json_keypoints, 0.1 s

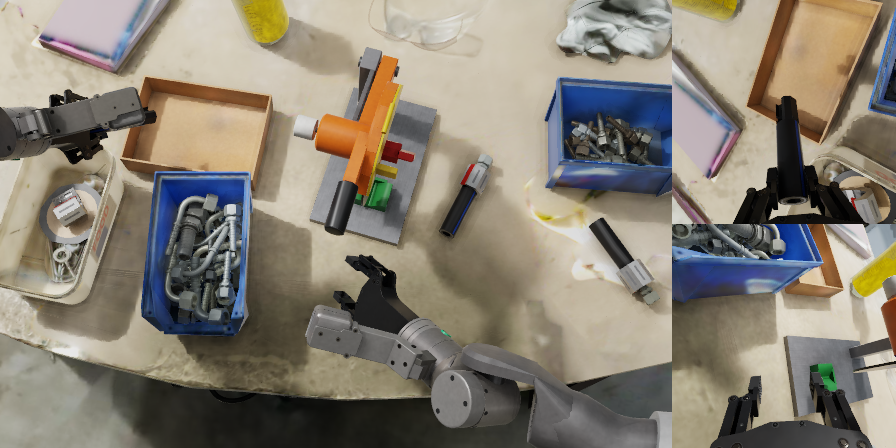R 393 -8 127, 66 51 -56, 74 -31 59, 45. L 594 326 169, 49 -23 -84, -87 -26 -43, 25. Camera 118 9 1100, 34 0 -94, 0 -100 0
{"right": {"points": [313.8, -68.6, 193.9, 368.8, 2.4, 107.9, 416.7, -17.7, 146.2]}, "left": {"points": [535.3, 353.4, 269.5, 574.5, 319.8, 158.9, 613.2, 331.3, 178.2]}}

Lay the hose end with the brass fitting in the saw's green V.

{"right": {"points": [316.4, -118.2, 184.1, 371.9, -50.0, 96.0, 421.0, -76.8, 130.9]}, "left": {"points": [553.6, 332.5, 258.2, 602.7, 299.9, 153.2, 618.9, 309.7, 159.6]}}
